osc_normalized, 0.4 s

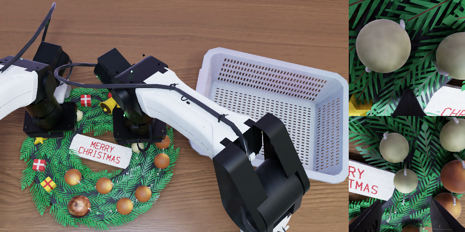R 282 -23 81, -2 0 -100, 7 -100 0, 42. L 311 150 29, -4 -10 -99, 3 -99 10, 0. Camera 4 -7 833, 40 -11 -91, -3 -99 11

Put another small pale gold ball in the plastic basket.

[-0.002, 0.003, -0.205, 0.000, 0.000, 0.000, 0.11, 0.000, 0.004, 0.000, 0.000, 0.000, 0.000, 1.00]
